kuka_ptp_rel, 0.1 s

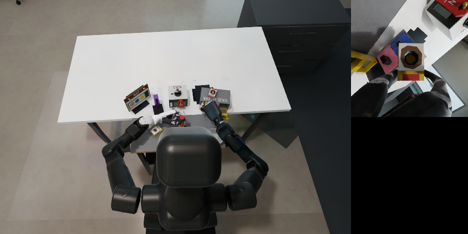R joints -29 -35 30 -16 -84 3 19, 519 -162 134, 77 -3 -64, 48 69 54, 43, tips 1 88 169, 0 149 180, -12 94 122, -29 102 125, -46 106 121. L joints -48 29 -54 21 -49 -3 -27, 427 -10 133, -58 -81 -2, 81 -58 0, 22, tips -2 107 157, -2 155 161, 11 110 106, 31 106 108, 49 108 108. Camera -92 20 1174, 46 0 -89, -2 -100 -1

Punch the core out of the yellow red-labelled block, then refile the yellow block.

R: PTP_REL {A1 -0.17, A2 -3.12, A3 0.87, A4 1.87, A5 -3.31, A6 -1.32, A7 -6.15}
R: GRIP(0.0)
L: PTP_REL {A1 -0.03, A2 -0.05, A3 0.00, A4 0.06, A5 -0.02, A6 -0.01, A7 -0.02}
L: GRIP(0.0)
